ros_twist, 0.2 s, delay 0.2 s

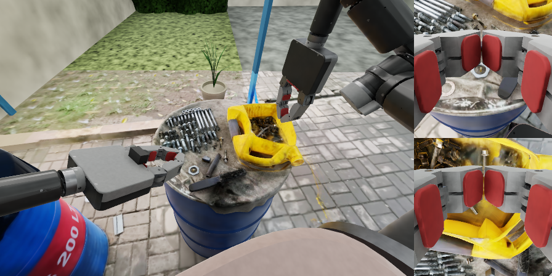R 427 -501 128, 1 1 -100, -98 19 -1, 9. L 410 -88 140, 34 -76 -56, -91 -40 -1, 9. Base. Head -24 47. Camera 72 -33 572, 63 -27 -72, -41 -91 -1

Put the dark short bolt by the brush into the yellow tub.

right_twist: {linear: {x: 0.000, y: 0.000, z: 0.000}, angular: {x: 0.00, y: 0.00, z: 0.00}}
right_gripper: {position: 0.012}
left_twist: {linear: {x: 0.000, y: 0.000, z: 0.000}, angular: {x: 0.00, y: 0.00, z: 0.00}}
left_gripper: {position: 0.012}
cmd_vel: {linear: {x: 0.000, y: 0.000}, angular: {z: 0.00}}
head: {pan: 0.00, tilt: 0.00}
